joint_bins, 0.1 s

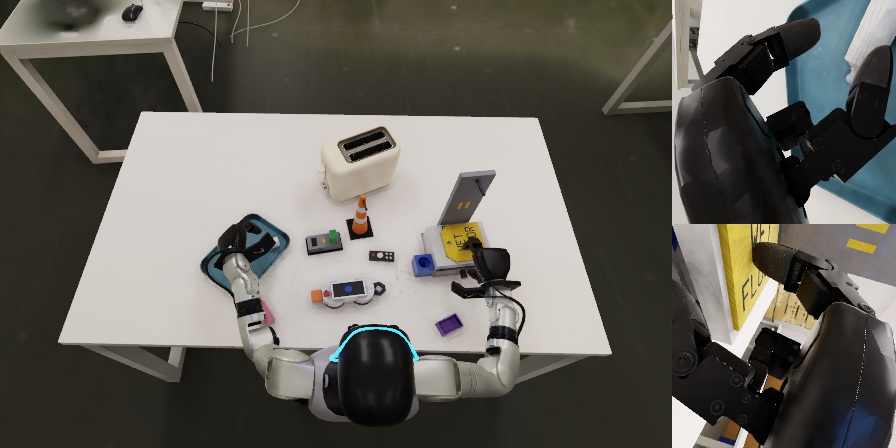R joints -1 -56 1 22 -32 -19 -12, 336 -306 68, 50 11 -86, 83 21 51, 51, tips 2 54 133, 0 115 129, -40 45 61. L joints -20 27 16 15 38 17 -24, 384 265 71, 37 -53 -77, -91 -37 -18, 39, tips -4 -63 132, -5 -107 134, -41 -42 56. Camera -120 48 1046, 50 1 -87, 1 -100 0

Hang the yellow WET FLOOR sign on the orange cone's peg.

132 127 126 125 129 128 127 152 128 128 128 128 129 128 128 128 128 128 128 128 128 128 128 128 120 128 128 128 128 128 128 128 128 128
